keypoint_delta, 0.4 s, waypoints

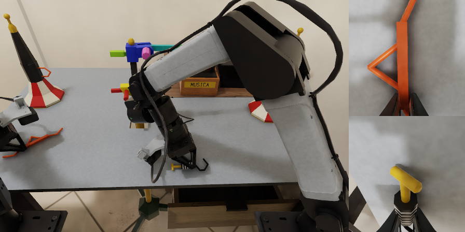R 54 457 334, 43 87 -22, -10 29 95, 15. L -416 458 383, 24 94 25, 71 1 -70, 12. Camera 465, 2 66 75, 100 -3 0

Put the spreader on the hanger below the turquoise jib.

R500499502498504512501496485 L499499501492500508509501492
